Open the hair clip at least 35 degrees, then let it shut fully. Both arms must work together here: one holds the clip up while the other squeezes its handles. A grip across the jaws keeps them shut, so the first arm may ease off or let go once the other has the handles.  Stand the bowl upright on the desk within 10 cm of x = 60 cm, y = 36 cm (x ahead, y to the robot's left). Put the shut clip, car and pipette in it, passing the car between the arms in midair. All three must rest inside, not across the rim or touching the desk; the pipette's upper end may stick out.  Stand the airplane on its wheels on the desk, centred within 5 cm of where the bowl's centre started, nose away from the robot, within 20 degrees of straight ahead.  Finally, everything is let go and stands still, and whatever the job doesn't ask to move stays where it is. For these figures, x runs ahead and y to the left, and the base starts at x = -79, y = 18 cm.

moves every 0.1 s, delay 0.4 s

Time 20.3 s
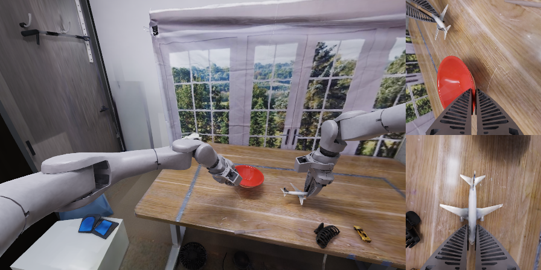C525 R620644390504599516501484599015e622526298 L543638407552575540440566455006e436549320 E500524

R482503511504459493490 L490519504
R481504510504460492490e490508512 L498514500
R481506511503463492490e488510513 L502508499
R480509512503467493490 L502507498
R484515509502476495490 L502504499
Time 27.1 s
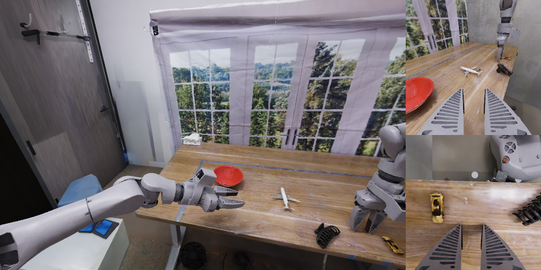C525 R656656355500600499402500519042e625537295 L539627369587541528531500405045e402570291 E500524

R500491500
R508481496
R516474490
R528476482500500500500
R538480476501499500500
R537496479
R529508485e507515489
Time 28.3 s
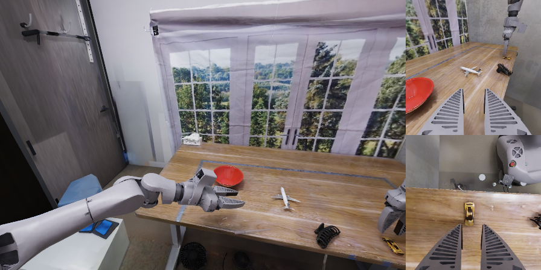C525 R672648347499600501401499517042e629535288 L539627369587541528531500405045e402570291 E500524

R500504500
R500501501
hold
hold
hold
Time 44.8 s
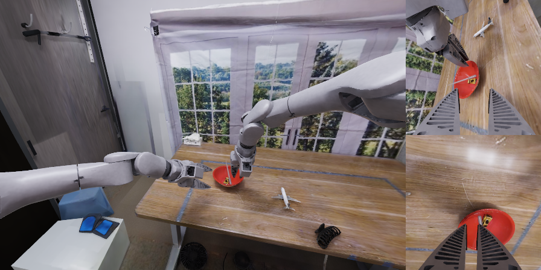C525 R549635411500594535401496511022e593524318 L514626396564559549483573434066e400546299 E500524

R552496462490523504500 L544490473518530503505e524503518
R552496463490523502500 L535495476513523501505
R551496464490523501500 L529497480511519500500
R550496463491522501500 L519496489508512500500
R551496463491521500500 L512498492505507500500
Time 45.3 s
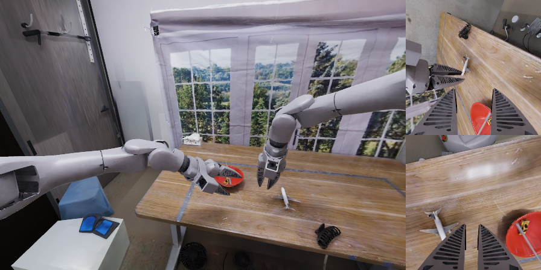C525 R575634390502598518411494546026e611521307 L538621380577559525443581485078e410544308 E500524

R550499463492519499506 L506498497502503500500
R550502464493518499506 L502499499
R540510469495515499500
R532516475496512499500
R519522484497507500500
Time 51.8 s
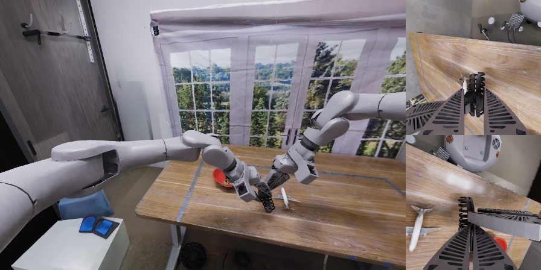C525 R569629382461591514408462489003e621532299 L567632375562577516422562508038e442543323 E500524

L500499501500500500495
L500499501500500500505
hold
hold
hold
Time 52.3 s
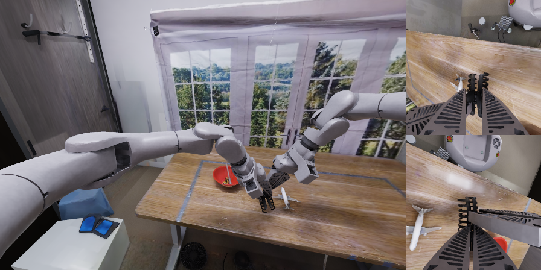C525 R570629382461591514408463489003e621532299 L567631375553583517415553507033e449539324 E500524

L500500501500501495514
L500501501500502490509
L499503501501502485515
L498505499501503481509
L498507499500503481528
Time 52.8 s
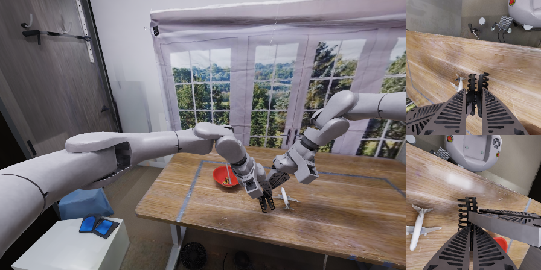C525 R570629382461591514408463489003e621532299 L568631375554582517416554508035e448540323 E500524

L498508498499503483524
Re498493502 L493503498499502491513
Re498492502 L488498497
R499496505 L478487497
L468483496
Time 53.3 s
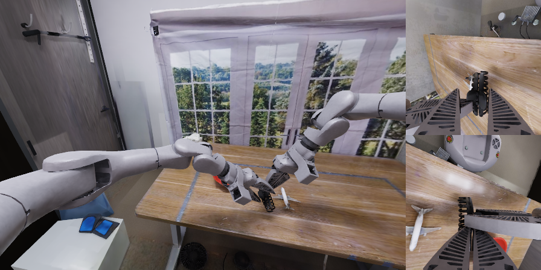C525 R569629382461591514408462489003e621532299 L569631376577562515436576513066e436548321 E500524

R499498503501499498497 L451485497
R497494505502497498497 L441488497
R487493512505492495497 L435492498e456495475
R479494520507487492497 L434495499e460496474
R469496528511479487497 L441503496
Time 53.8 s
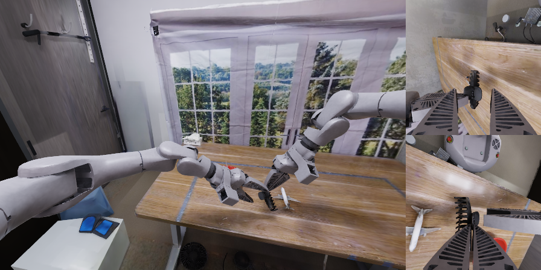C525 R569629382461591514408463489003e620530300 L558628374580559513440579513073e426549317 E500524

R465499531513474484497 L448502497
R462501529513471483497 L460500498
R463502528512470481497 L467500499
R463502527510470480497 L478500499
R463502527509470479497 L485499500
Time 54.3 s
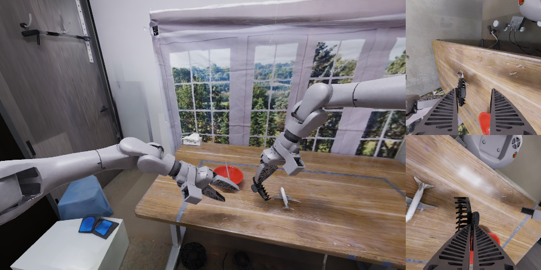C525 R561626392472594519409480464003e612527307 L529625373580559514440579513073e408546307 E500524

R465507527508470478497 L493499500
R464509528506471478497 L497499500
R468518525504475481497
R471525521503478483497
R483530511502486489497
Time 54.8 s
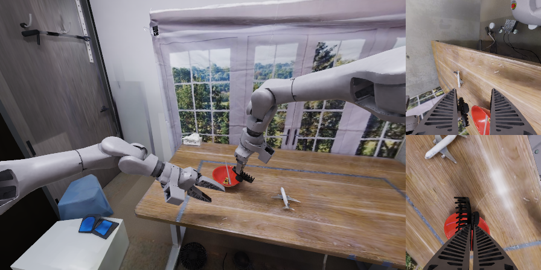C525 R544626408493596529440519422003e589523319 L517626372580559514440579513073e403544302 E500524

R491531503501492494497
R503524501500496496497
R504516500500498497497
R504509500
R506505501
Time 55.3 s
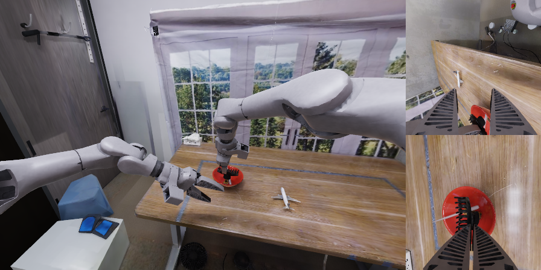C525 R531636419507593535477536409003e566531323 L517625372580559514440579513073e403544302 E500524

R506502502
R506500502
R506500502
R506500502
R506500501
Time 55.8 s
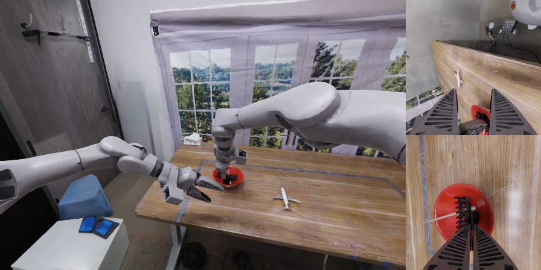C525 R530642419507593535479536409003e564535323 L517625372580559514440579513073e402544302 E500524

R503499500
R502499500
hold
hold
hold
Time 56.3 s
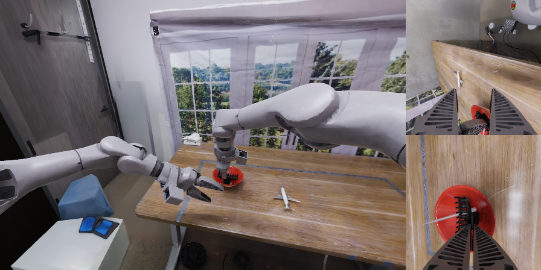C525 R531642419508593535480536409003e564536323 L517625372580559514440579513073e402543302 E500524

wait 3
R500500500500500500517
R500500500500500500517
R500498499500500500514
R500497499
R500493498
R500489496
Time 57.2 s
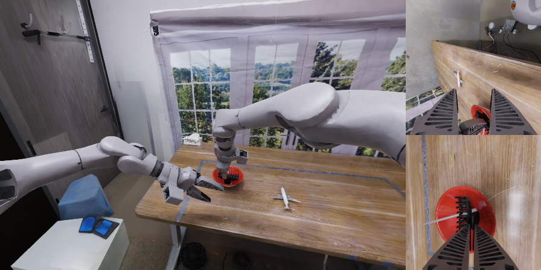C525 R532642419509593535480537409011e564535323 L517625372580559514440579513073e402543302 E500524

R500476493500501501512
R498465490500501501512
R499455490501501500531
R499450490501501500526
R500460493501501500519
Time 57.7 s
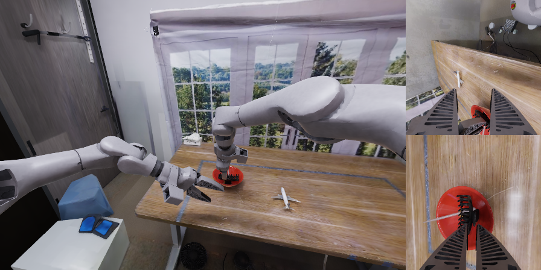C525 R531639417508593535481536409020e565531323 L517625372580559514440579513073e402543302 E500524

R500473496500501500508
R499488497
R499495500
hold
hold
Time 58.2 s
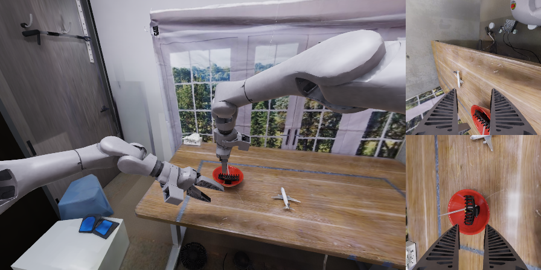C525 R530620412509593535480536409056e569517321 L517625372580559514440579513073e402543302 E500524

hold
hold
hold
hold
hold
hold
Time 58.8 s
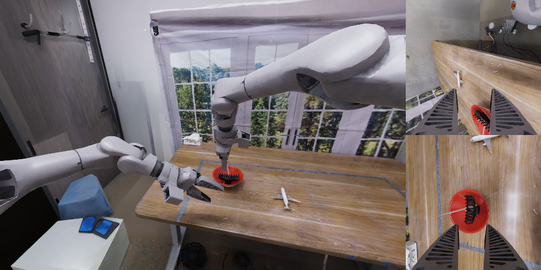C525 R530618412509593535480536409058e568515321 L517625372580559514440579513073e402543302 E500524

hold
hold
hold
hold
hold
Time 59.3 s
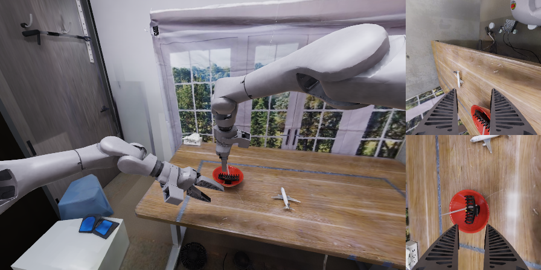C525 R530618412509593535480536409058e568515321 L517625372580559514440579513073e402543302 E500524

hold
hold
hold
hold
hold
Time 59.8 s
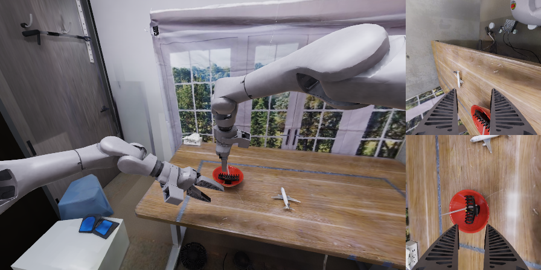C525 R530618412509593535480536409058e568515321 L517625372580559514440579513073e402543302 E500524

done
